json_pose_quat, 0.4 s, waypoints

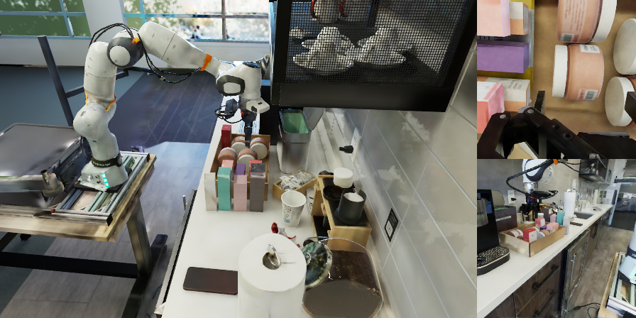R 626 96 153, -2 0 -100, -7 100 1, 84. Camera 729 -1108 862, -10 83 -55, 99 12 0
{"arm": {"position": [0.626, 0.096, 0.153], "rotation": [0.012, 0.035, -0.999, -0.002], "gripper": 0.084}}

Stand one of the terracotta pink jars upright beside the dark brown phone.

{"arm": {"position": [0.624, 0.098, 0.077], "rotation": [0.002, 0.006, -1.000, 0.002], "gripper": 0.085}}
